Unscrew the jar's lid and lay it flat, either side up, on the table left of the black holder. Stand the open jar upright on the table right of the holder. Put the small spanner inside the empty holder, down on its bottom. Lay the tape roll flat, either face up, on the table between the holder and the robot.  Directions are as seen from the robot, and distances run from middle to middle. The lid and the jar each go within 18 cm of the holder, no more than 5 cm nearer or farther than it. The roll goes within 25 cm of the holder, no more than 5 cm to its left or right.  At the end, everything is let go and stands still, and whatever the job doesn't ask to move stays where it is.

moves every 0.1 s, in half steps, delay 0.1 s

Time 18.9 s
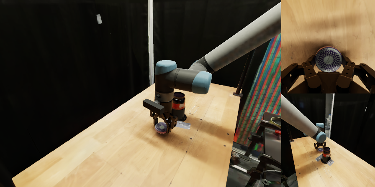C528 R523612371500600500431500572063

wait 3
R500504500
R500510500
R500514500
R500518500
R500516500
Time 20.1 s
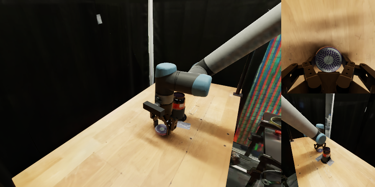C528 R523614371500600500431500572063

R500502500500500500522
R500488500500500500522
R500476500500500500509
R500464500
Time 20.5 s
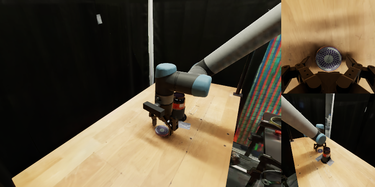C528 R523615371500600500431500572085

R498458502
R496464503
R496472503
R495480503
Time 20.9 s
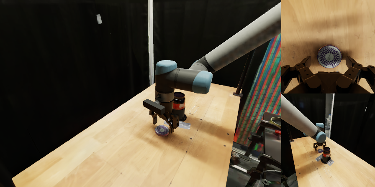C528 R523611371501600500431501572085

R495486503
R495488503
R495490503
R496492503
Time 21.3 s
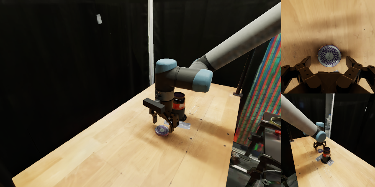C528 R523610371501600500431501572085

R496494503
R498496502
hold
hold
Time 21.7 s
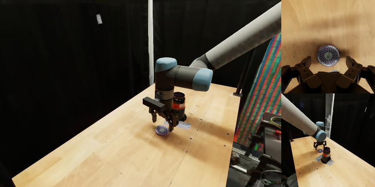C528 R523609371500600500431500572085

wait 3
R524464540
R583382622
R652304692
R643320673
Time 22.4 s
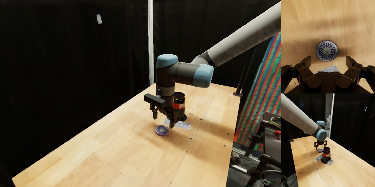C528 R524607374500600500431500572085

R616362630
R610384600
R576426562
R553452542
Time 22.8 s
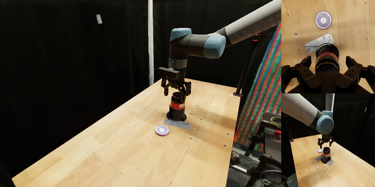C528 R541584395500600501431499572085

R533474524
R518488511
R511496504
R506500501
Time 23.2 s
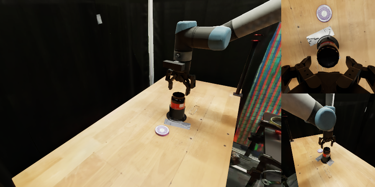C528 R545580399500600501431499572085

R504502499
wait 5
R498512500
R498524500
R498530500
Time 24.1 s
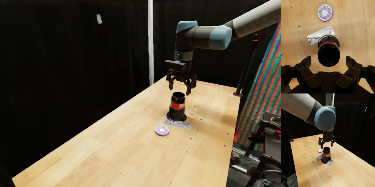C528 R546580399500600500431500572085

R500532500
R500528500
R500522500
R500518500
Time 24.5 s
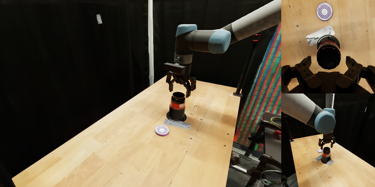C528 R546583399500600501431500572085

R500514500500500500460
R500510500500502500460
R500508500500502500460
R498506500
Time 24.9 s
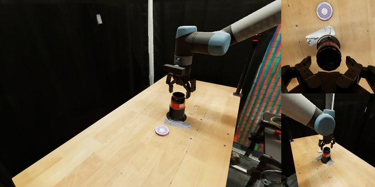C528 R546584399500600501431500572085

R498504500500500500460
R498504500500498498460
R500490500500498498460
R500478500500498498460
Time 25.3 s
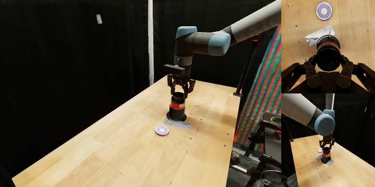C528 R546584399500600501431499573058

R500466500500498500460
R498454500
R498448500
R498444500
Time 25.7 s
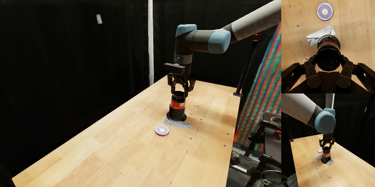C528 R546583399501600500431500572057

R498450500
R498448500
R498448500
R498444500
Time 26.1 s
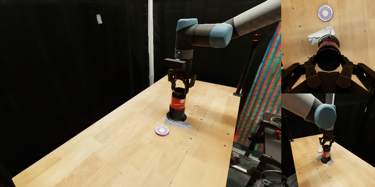C528 R546577399501600500431500572057

R496442501
R496440501
R496440501
R498448500
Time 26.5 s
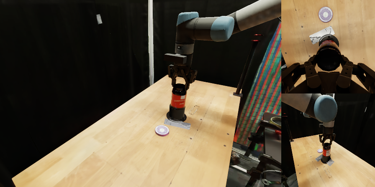C528 R546573399501600500431500572057

R501448504
R504448509
R507446513
R509448516
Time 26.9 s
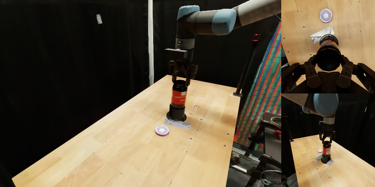C528 R547567399501600500431501572057

R512450520
R515452526
R520454529
R520456529
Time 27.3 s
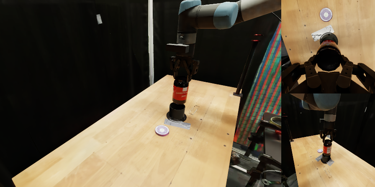C528 R548562401501600500431501572057

R515464524
R509472516
R504480511
R502484508
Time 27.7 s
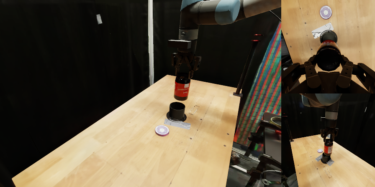C528 R550559403501600500431501572057

R499486504
R499486504
R498490502
R498494500
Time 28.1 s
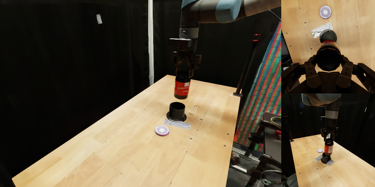C528 R551558404500600500430500572057

hold
hold
hold
hold
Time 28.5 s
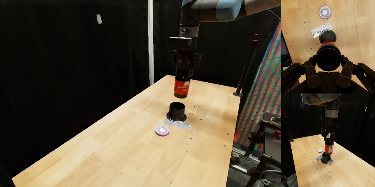C528 R550557404500600501430499572057

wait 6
R521532535500508498490
R574596606500524498490
R633656667498540498490
R627642654500538500490
R633638643500536500490
R596594595500526500490
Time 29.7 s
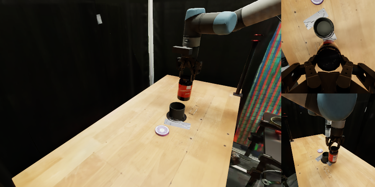C528 R561571419500600500440500580057

R565560558500516500490
R537534533500510500490
R520518516
R512510508
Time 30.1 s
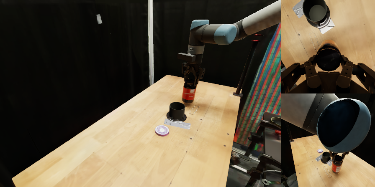C528 R569579427500600501446500584057

R507506505
R505504503
R502502502
hold
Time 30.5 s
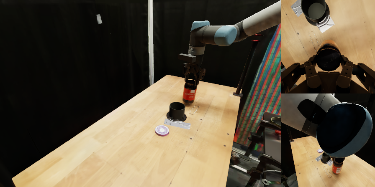C528 R571580428500600501447499585057

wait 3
R500510498
R500520498
R500528498
R500524500
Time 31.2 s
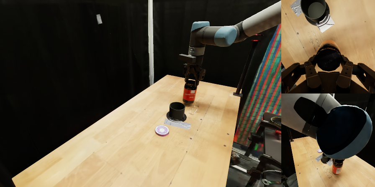C528 R571581429500600501448500585057

R500522500
R500520500
R500516500
R500514500
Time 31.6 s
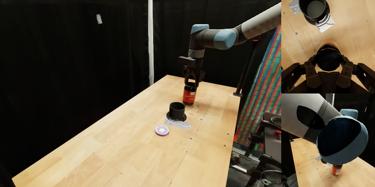C528 R571584429500600501448500585057

R500510500500498500528
R500506500500498500528
R500504500500500500528
R500500500500500500528
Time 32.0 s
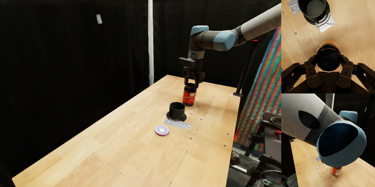C528 R571585429500600501447500585058

R500488500500500500527
R500476500500500500514
R500464500
R498454500
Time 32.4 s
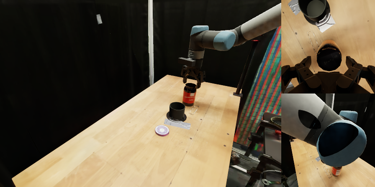C528 R571585428500600500447500585085

R498448500
R498452500
R498464500
R498474500
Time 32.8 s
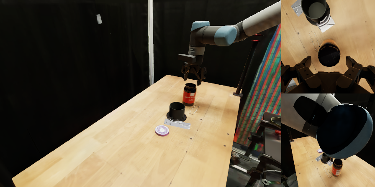C528 R571580428500600500447500585085

R498482500
R498488500
R498490500
R498492500
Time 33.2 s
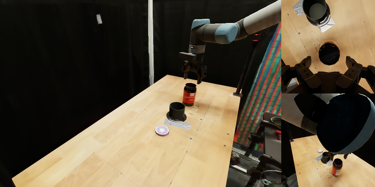C528 R571578428500600500447500585085

R498494500
hold
hold
hold
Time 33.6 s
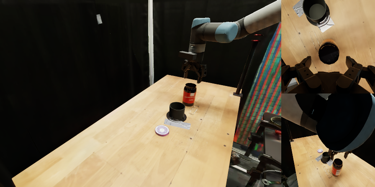C528 R571577429500600501447500585085

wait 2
R513506504
R552512514500506500500
R609524525500516500500
R680538533498526500500
R747552530498536500500
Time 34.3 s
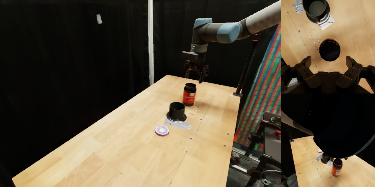C528 R574578429500600501448499586085

R710546521498530500500
R749556503500536500500
R778566475500542500500
R727554471500536500500
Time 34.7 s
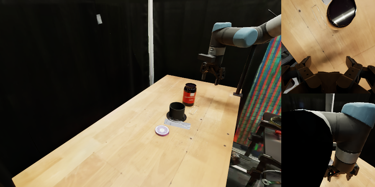C528 R603584433500600500462500592085

R753566441500542500500
R763574407500548500500
R710562417500538500500
R714572386500544500500
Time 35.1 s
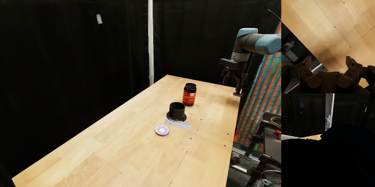C528 R633591428500600501478499598085

R700578360498546500500
R654562382498538500500
R642568364498540500500
R620568358500540500500
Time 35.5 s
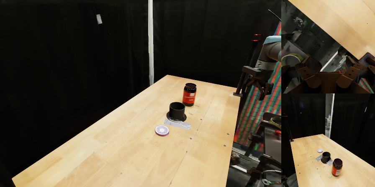C528 R657599414500600500496500600085

R604568355500540500500
R583562365500536500500
R556548393500528500500
R534534426500518500500
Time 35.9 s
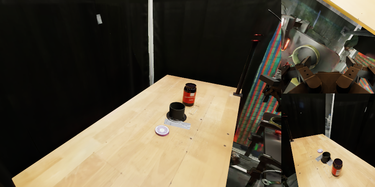C528 R670606398500600500511500599085

R517520454498510500500
R509512474
R503506485
R502504491
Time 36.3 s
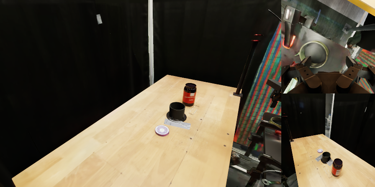C528 R673609392500600500517500599085

R501504494
R501504496
R499502496
hold
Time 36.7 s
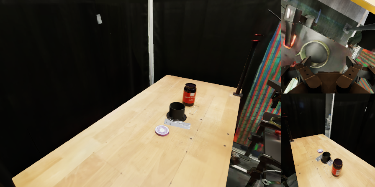C528 R673610391500600500517500598085

hold
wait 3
R500510502502500500460
R498520502502500500460
R498532502502500500460
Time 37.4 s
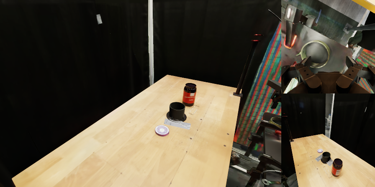C528 R673610390500600500517500598085

R498540502
R498538502500500500460
R498532500500500500466
R498526500500500500480
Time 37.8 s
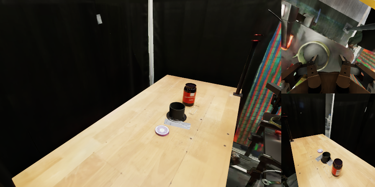C528 R674614391500600500517500598050

R498520500500500500485
R498514500500500500489
R498510500500500500467
R498506500500502500470
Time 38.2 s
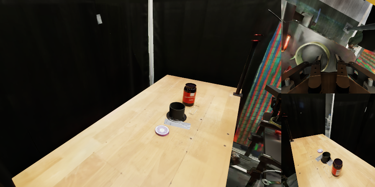C528 R673616391500600500518500598030

R498504500500502500470
R500502500500500500470
R500502500500500500478
R500500500500498500491
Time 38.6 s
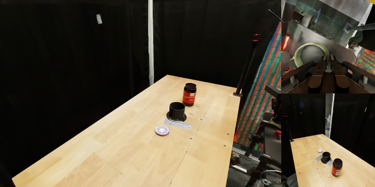C528 R673617391500600500518500598006

R500488500
R500476500
R500464500
R500456502
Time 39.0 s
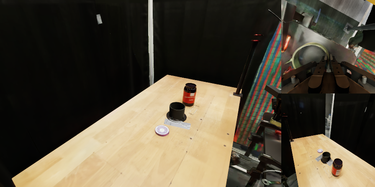C528 R673616390500600500518500598004

R500452502
R501458504
R501458504
R501456504
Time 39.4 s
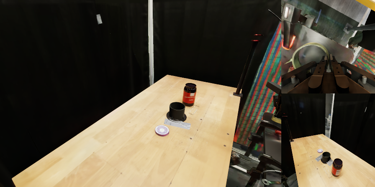C528 R673612390500600500518500598004

R503452504
R503450504
R503448504
R503456504
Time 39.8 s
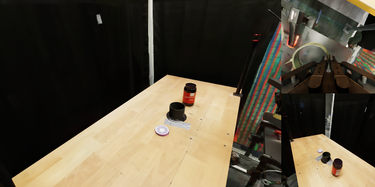C528 R673607390500600499517500598004

R503468504
R503478504
R503486504
R503492504
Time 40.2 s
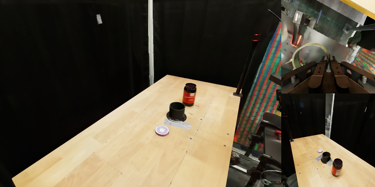C528 R673603390500600499517500598004

R503494504
R503494504
R503496504
R501496504
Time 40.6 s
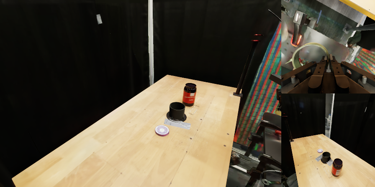C528 R673602390500600500517500598004

R500498502
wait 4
R496500501
R484500509500498500496
R465498521502496498496
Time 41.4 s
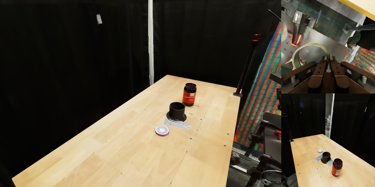C528 R673602391500600500517500598004

R442496534502492498496
R413496546503488495496
R383496556505484495496
R352498558507480495496
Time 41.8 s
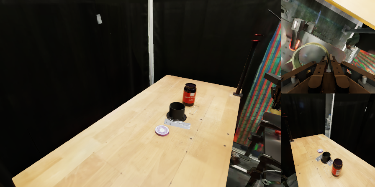C528 R669601393501600501515499599004

R320500556509478494496
R291504546509476496496
R263510531512474498496
R243516509512474498496
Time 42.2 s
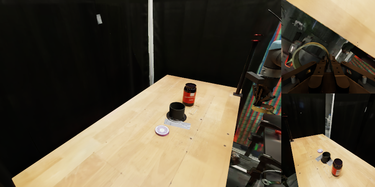C528 R648601401504600504506496600004

R296514498510480500496
R287518477510480500496
R283522456511480502496
R271526434511480504496
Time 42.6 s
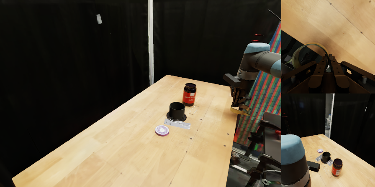C528 R621602402503600509496491600004

R267530414509480506496
R278530399509480506496
R304530396507482507496
R340526403505486505496
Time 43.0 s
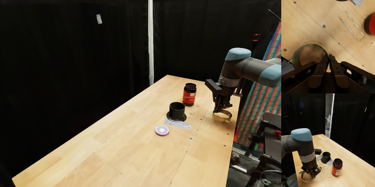C528 R593605393501599513488487598004

R385520423505490503496
R426514447502494502496
R459510467
R478506484
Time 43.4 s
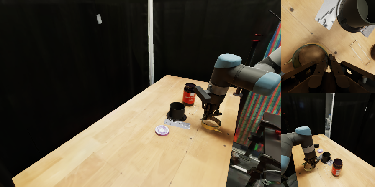C528 R578608384498599515484485597004

R490504492
R495502497
R498502498
hold
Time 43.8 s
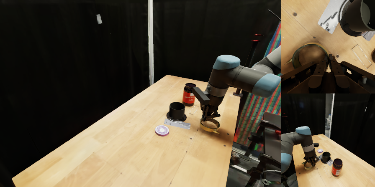C528 R576608382498599516483484597004

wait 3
R500508500
R500516500
R500520500
R502522500
R502518498
